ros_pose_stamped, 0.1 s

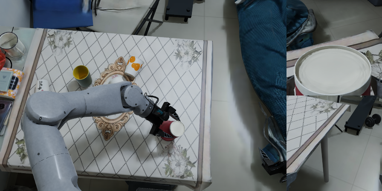R 258 -404 209, 78 29 -55, 36 -93 2, 81. L 314 -66 115, -28 -77 -57, -93 35 -2, 70. Camera 92 44 1095, 34 3 -94, 8 -100 0
right_pose: {position: {x: 0.2580, y: -0.4035, z: 0.2087}, orientation: {x: -0.865, y: -0.166, z: -0.466, w: 0.078}}
right_gripper: {position: 0.0810}
left_pose: {position: {x: 0.3143, y: -0.0658, z: 0.1149}, orientation: {x: 0.501, y: -0.732, z: 0.268, w: 0.376}}
left_gripper: {position: 0.0700}

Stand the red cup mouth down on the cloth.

left_pose: {position: {x: 0.3002, y: -0.0716, z: 0.1099}, orientation: {x: 0.484, y: -0.697, z: 0.303, w: 0.433}}
left_gripper: {position: 0.0634}
